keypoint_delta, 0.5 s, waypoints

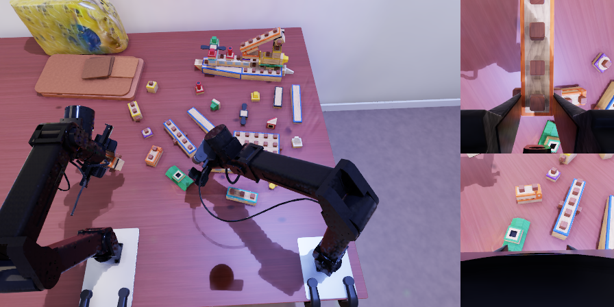R -102 760 381, -64 70 32, 45 1 89, 81. L -349 713 356, -1 97 26, 33 -24 91, 31. Camera 851, 0 88 47, 100 0 0

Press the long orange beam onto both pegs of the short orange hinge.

R576480473497500515519500513 L508510493499508471509492533
